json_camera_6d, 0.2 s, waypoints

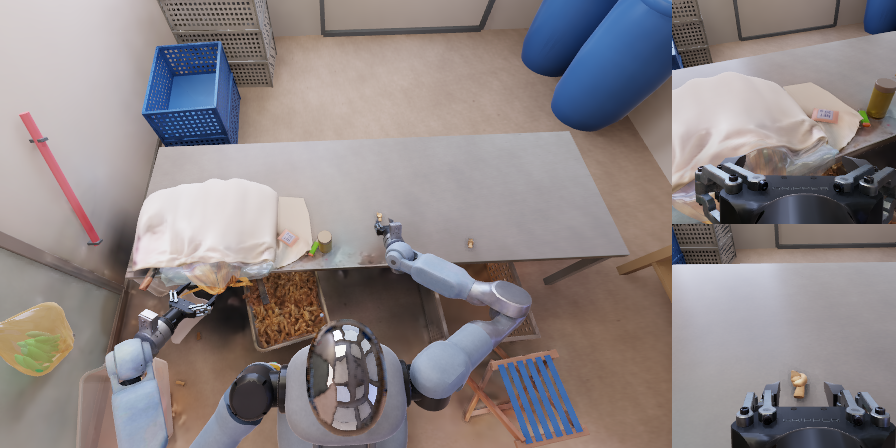R 203 -18 1355, -6 -43 90, 100 -7 3, 49. L -438 213 1048, 29 -44 85, 93 32 -15, 103. Camera 1273, 0 -45 -89
{"right": {"position": [0.203, -0.018, 1.355], "rotation": [-0.053, -0.899, -0.434, 0.997, -0.073, 0.028], "gripper": 0.049}, "left": {"position": [-0.438, 0.213, 1.048], "rotation": [0.206, -0.838, -0.504, 0.934, 0.322, -0.154], "gripper": 0.103}}

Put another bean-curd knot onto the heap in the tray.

{"right": {"position": [0.199, -0.038, 1.428], "rotation": [-0.049, -0.900, -0.432, 0.997, -0.068, 0.028], "gripper": 0.049}, "left": {"position": [-0.438, 0.213, 1.048], "rotation": [0.206, -0.838, -0.504, 0.934, 0.322, -0.154], "gripper": 0.103}}
